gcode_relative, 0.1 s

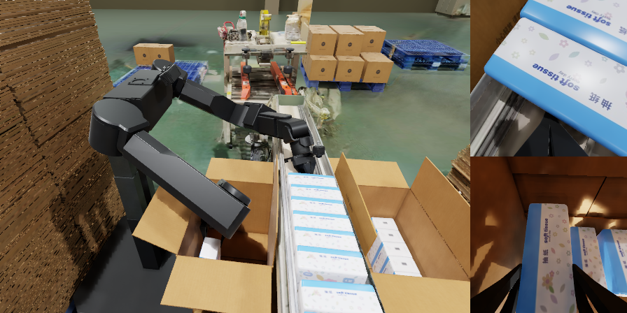R 239 -183 132, -7 -56 -82, 100 -2 -7, 55. L 546 -121 395, 31 -56 -77, -88 -48 0, 0. Camera 386 -788 933, -9 82 -56, 99 11 0

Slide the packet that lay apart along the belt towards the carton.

T1 G91 G1 X0.2 Y0.3 Z0.8 A0.0 B0.0 C0.0 S15.3
T2 G91 G1 X-0.3 Y0.2 Z-0.3
